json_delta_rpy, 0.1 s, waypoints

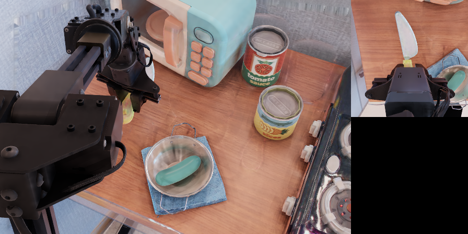R 328 100 72, 9 -1 -100, -7 -100 0, 23. Camera -2 -101 585, 52 21 -83, 37 -93 0

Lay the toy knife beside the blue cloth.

{"arm": {"position": {"x": -31.7, "y": -67.0, "z": -0.9}, "rotation": {"roll": -0.5, "pitch": 0.7, "yaw": -0.1}, "grip": 0.00}}
